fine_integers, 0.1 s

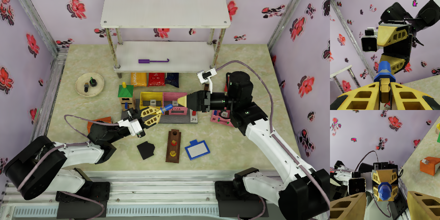R 225 -64 319, 9 99 -11, 56 -14 -81, 41. L 198 15 289, 28 -90 34, -78 -42 -47, 10. Camera -166 -4 952, 49 -1 -87, -1 -100 0
22491,-6372,31870,-16490,-4383,-5278,4124,19757,1485,28899,9527,-11923,20248,967

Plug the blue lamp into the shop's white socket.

22494,-6375,31870,-16470,-4381,-5280,4002,19767,1477,28868,9543,-11928,20236,0
